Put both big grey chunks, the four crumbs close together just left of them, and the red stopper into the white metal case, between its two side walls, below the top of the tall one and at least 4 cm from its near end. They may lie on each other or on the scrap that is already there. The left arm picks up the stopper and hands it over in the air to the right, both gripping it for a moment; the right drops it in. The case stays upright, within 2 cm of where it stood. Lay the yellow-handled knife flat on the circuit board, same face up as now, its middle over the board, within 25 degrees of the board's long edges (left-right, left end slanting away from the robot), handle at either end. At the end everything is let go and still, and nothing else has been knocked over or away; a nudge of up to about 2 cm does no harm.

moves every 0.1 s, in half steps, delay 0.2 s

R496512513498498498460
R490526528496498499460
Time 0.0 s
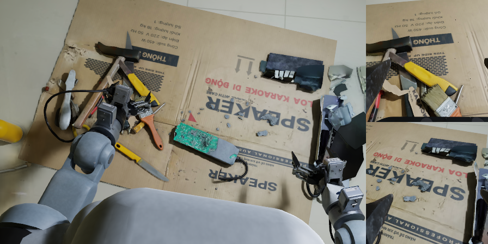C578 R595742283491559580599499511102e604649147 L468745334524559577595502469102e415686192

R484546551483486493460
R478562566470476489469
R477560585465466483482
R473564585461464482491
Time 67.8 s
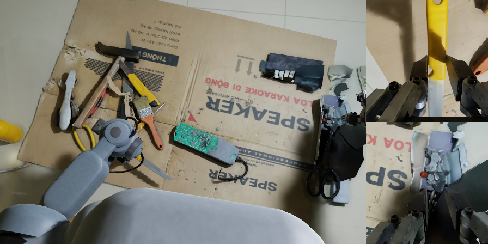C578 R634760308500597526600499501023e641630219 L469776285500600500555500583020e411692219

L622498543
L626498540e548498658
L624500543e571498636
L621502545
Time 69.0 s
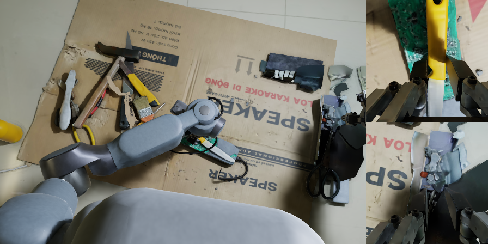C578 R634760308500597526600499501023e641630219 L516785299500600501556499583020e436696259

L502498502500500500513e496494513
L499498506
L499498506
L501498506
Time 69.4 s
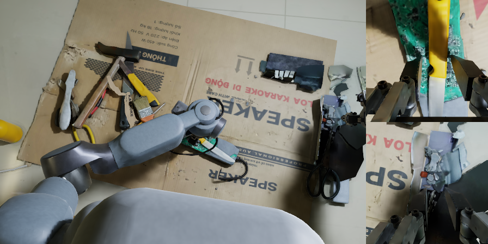C578 R634760308500597526600499501023e641630219 L516786298500600500556500583034e436695260

L501498506
L501496506
L499496506
L499498506
L501498506
L501498504
L501498504
L501498506
L501498506
L501496504
L501496504
L501498506
L499498504
L499498504
L501498504
L501498504
L501498504
L501498504
L501498504
L501498504
L501498504
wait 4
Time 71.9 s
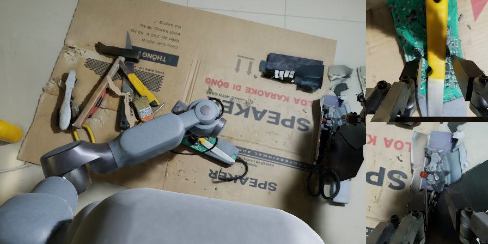C578 R634760308500597526600499501023e641630219 L516786299500600501556499583034e435695261

L500482500
L498464500
L486436512500510500500
L473416523500520498500
L454422542502524498500e438456555
L441438550502524498500e432448556
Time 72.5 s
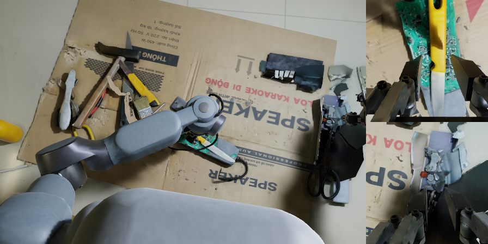C578 R634760308500597526600499501023e641630219 L514777299499600500560501580034e432693264

L447462545502514502500
L466474530
L487488508e479478520
L493496505e486482516
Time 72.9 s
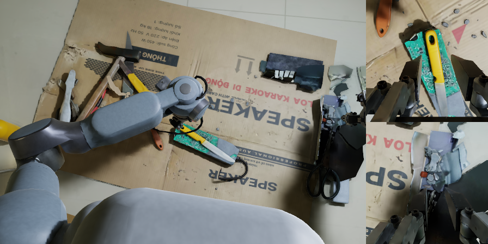C578 R634760308500597526600499501023e641630219 L504766308500600501569500572034e422685272

hold
hold
hold
hold
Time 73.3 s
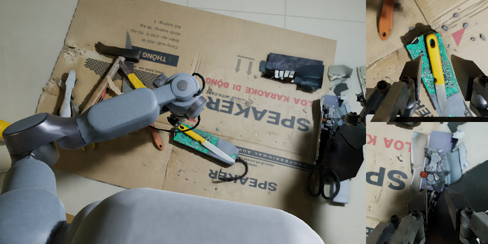C578 R634760308500597526600499501023e641630219 L503765309500600501569500572034e420683274

hold
hold
hold
hold
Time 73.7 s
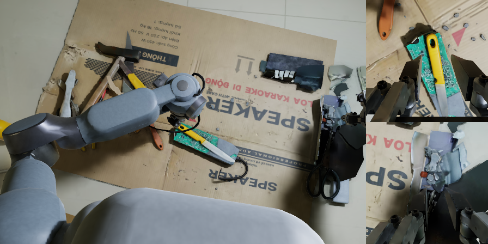C578 R634760308500597526600499501023e641630219 L503766309500600500569500572034e420683274

hold
hold
hold
hold
